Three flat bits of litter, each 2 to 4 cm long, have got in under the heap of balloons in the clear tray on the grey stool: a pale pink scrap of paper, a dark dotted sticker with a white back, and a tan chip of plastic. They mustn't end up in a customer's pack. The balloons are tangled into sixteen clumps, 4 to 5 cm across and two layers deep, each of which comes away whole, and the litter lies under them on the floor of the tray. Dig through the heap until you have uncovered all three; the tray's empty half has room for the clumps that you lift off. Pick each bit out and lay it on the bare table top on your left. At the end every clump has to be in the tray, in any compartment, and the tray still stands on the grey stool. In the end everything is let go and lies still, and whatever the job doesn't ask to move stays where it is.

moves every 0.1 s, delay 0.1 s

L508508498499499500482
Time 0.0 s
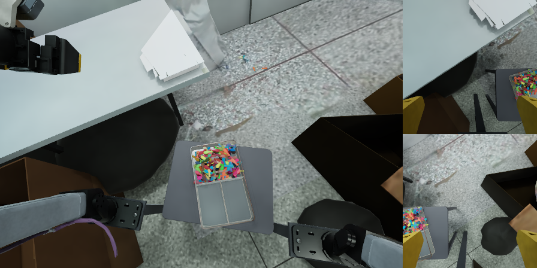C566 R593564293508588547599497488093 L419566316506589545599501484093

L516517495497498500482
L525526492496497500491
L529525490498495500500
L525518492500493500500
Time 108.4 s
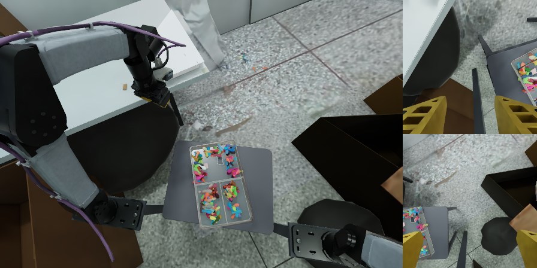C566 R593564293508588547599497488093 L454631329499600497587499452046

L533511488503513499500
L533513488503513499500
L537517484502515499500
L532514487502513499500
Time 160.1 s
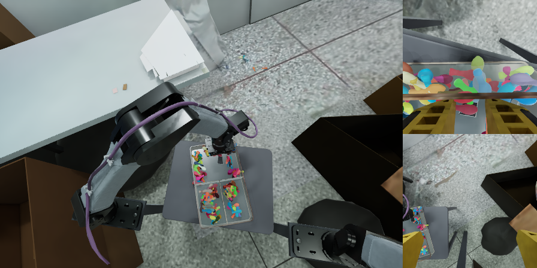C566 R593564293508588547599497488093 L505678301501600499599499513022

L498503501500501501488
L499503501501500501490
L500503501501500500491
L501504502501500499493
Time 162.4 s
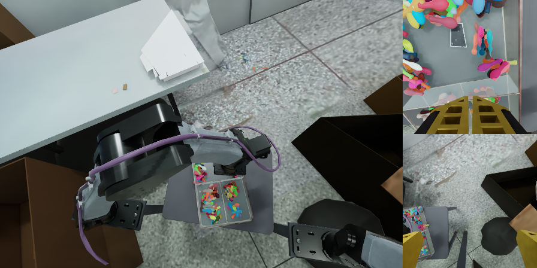C566 R593564293508588547599497488093 L512664276497600500599503487000

L510479470500518497500
L509479471500520497500
L509479472500522497500
L510479470500525498500
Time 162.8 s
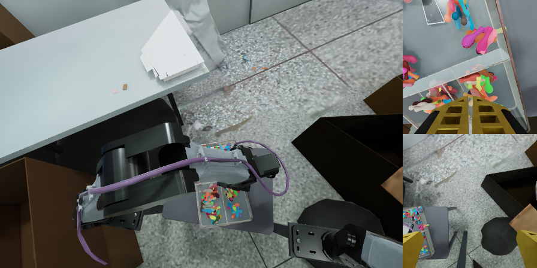C566 R593564293508588547599497488093 L515664266498600500595502468000

L511479466500528498500
L512480467500529498500
L512482469500529498500
L510492477500522498500
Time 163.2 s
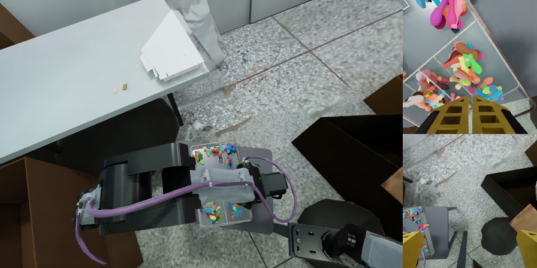C566 R593564293508588547599497488093 L519664255499600500583501444000

L506502483500516499500
L504509489500510500500
L504509492500507500500
L505505494500505499500
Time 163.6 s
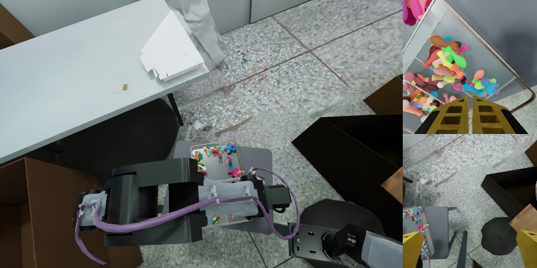C566 R593564293508588547599497488093 L519669251498600500576502435000

L507500496500504498500
L508498497500503497500
L507498498500503498500
L506498498500503498500
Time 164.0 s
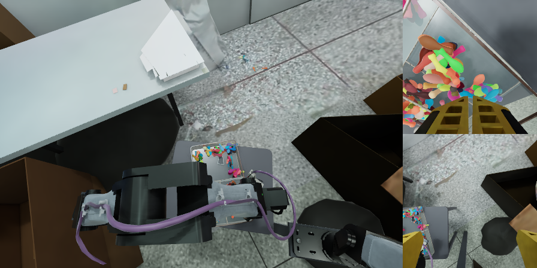C566 R593564293508588547599497488093 L520672250499600500576501435000

L505498497500503499500
L504498498500503499500
L504495498
L505492497500503498500
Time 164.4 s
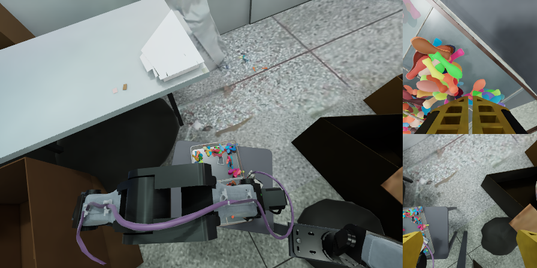C566 R593564293508588547599497488093 L519675250498600500575501434000

L505490497
L504490497
L502490497
L502490497
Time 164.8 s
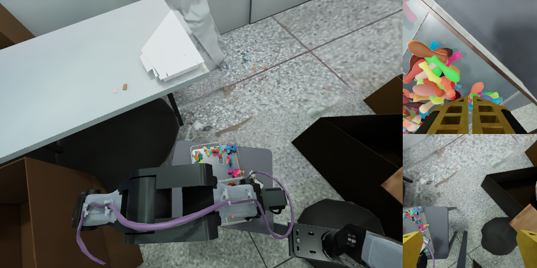C566 R593564293508588547599497488093 L520675250500600500575500434000

L501490498
L501490499
L501490500
L501490500
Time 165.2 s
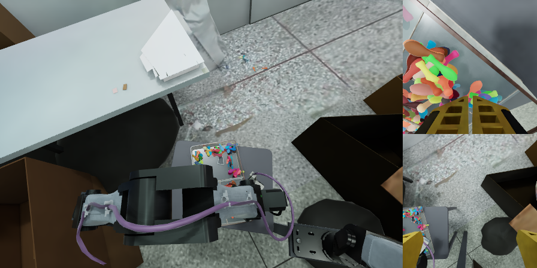C566 R593564293508588547599497488093 L520675250499600500574500432000

L502491500
L503491500
L504492500
L503495500
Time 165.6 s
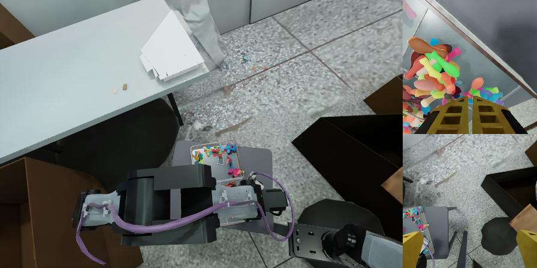C566 R593564293508588547599497488093 L520673250499600500574501432000

L502498500
hold
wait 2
L501490500
L500479501
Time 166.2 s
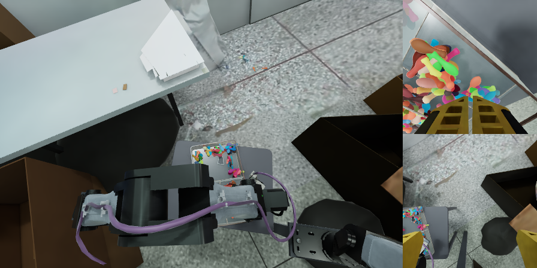C566 R593564293508588547599497488093 L520672250500600500574500432000

L496475514500497500500
L491476527500494500500
L489485527500494501500
L480497537500492503500
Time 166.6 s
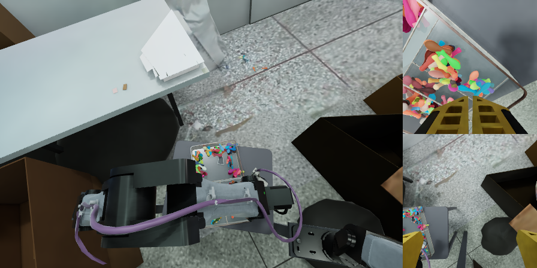C566 R593564293508588547599497488093 L522663254503600500576498435000

L473505539499492504500
L470507541499492504500
L473505544499491502538
L477503544500491501538
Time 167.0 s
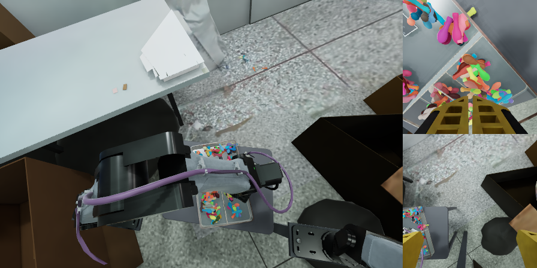C566 R593564293508588547599497488093 L515664266499600500582501442014

L480502542500492500523
L480507542500492500500
L480511542500492500500
L481514540500492500500
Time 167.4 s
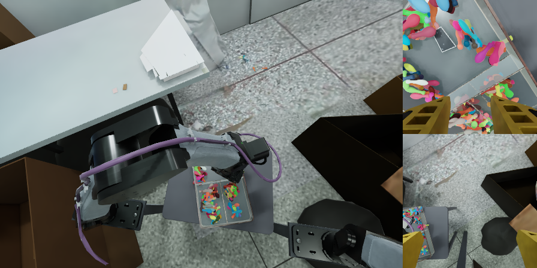C566 R593564293508588547599497488093 L510664280499600500587501450037

L486525529500495500500
L491534518
L495541509
L494543505
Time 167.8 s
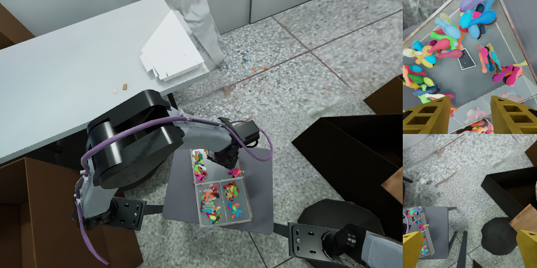C566 R593564293508588547599497488093 L508667287501600500589500454037

L495536504
L498530506
L499528507
L498528506
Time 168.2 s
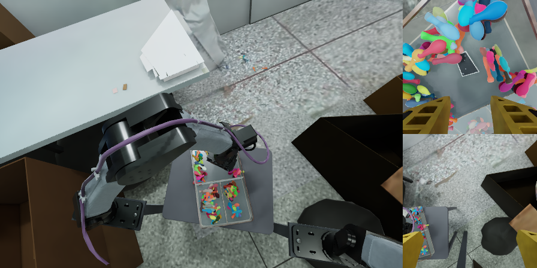C566 R593564293508588547599497488093 L508672287500600500588500453037

L496529505
L495528505
L496528506
L496527506
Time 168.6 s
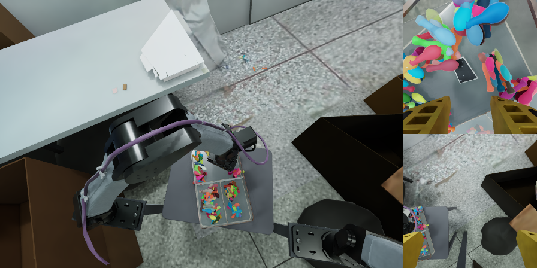C566 R593564293508588547599497488093 L508675287500600500588500453037

L495524505
L494521505
L493520504
L493520504
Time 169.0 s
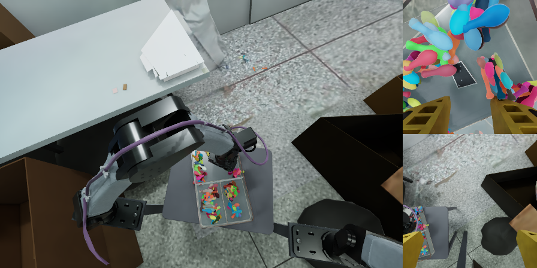C566 R593564293508588547599497488093 L508676288500600500588500453037

L493519504
L493517503
L496510502
L500503501
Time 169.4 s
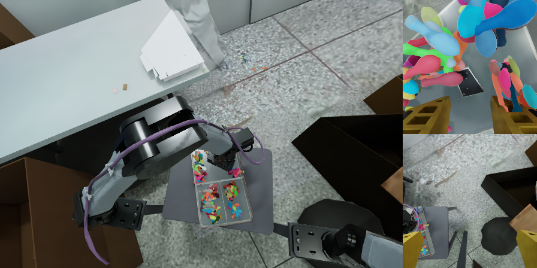C566 R593564293508588547599497488093 L506681289499600499589501454037

hold
hold
hold
hold
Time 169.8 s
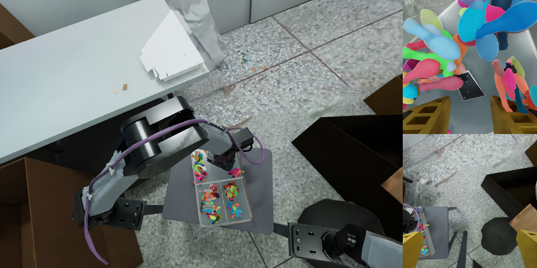C566 R593564293508588547599497488093 L507682289500600500589500454037

L500501500
L500502500
L500504500
L500505500
L500506500
L500506500
L500505500
L500505500
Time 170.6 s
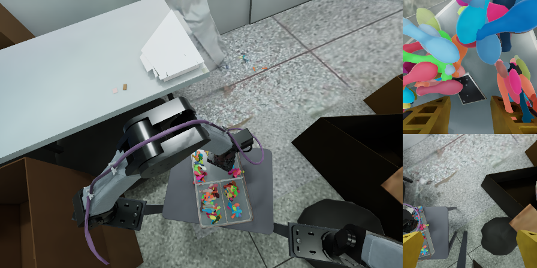C566 R593564293508588547599497488093 L507683289499600500589501454037

L501504500
L501504500
L500504500
L500504500
L499504499
L499504499
L499504499
L499504499
L498504499
L498504499
L497504498
L497504498
L497504498
L498504499500499500494
L497505498500499500494
L497505498500499501488
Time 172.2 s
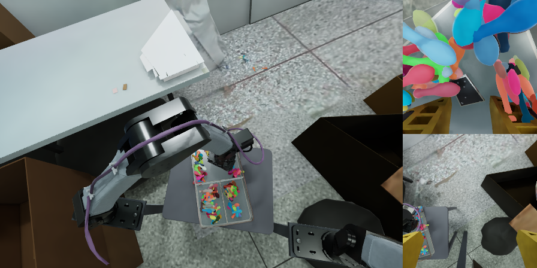C566 R593564293508588547599497488093 L508683289500600499589499454032

L496504499500499501488
L496504498500499501488
L496504498500499501488
L496504498500499501494
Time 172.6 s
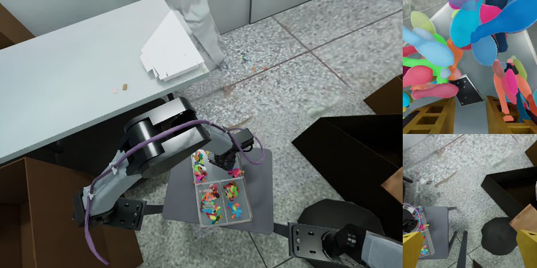C566 R593564293508588547599497488093 L508683289500600499589499454027

L496504498500500501494
L496504498500500501494
L496504498500499501504
L496504498
L496504498
L496504498
L496504498
L495504498
L497500498
L499497499
L497495496
L496493493
L497488493
L495483493
L496474493
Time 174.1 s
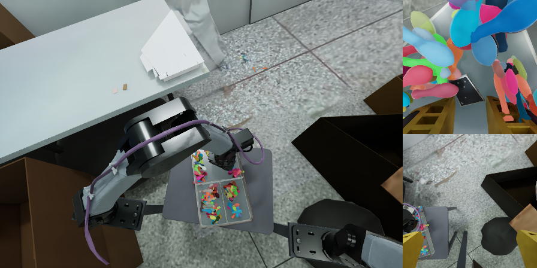C566 R593564293508588547599497488093 L508683289501600499589499454027

L496466493
L498454495
L501442496
L502447497
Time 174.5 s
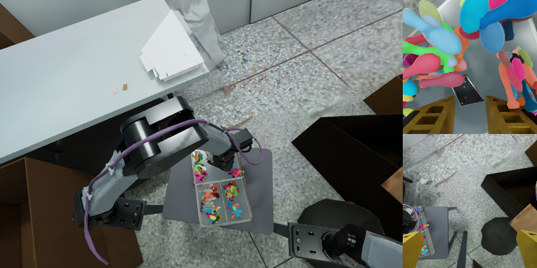C566 R593564293508588547599497488093 L506679288500600499589500454027

L501458496
L497472494
L495478493
L497478494
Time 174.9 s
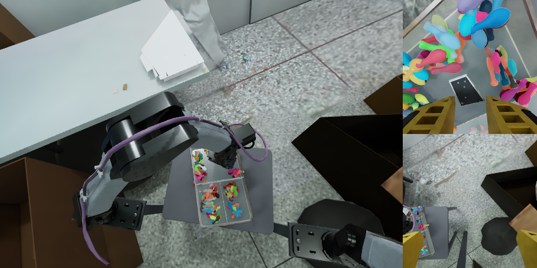C566 R593564293508588547599497488093 L507674289501600500589499454027

L497478494
L499479496
L501482498
L502489501
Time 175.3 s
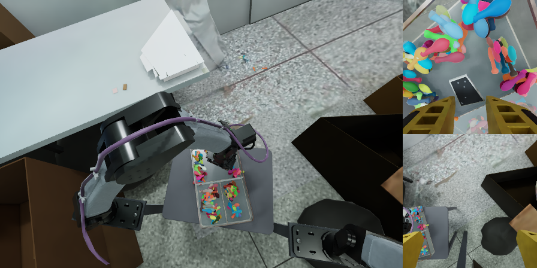C566 R593564293508588547599497488093 L507669287500600499589500455027

L499496501
hold
hold
hold
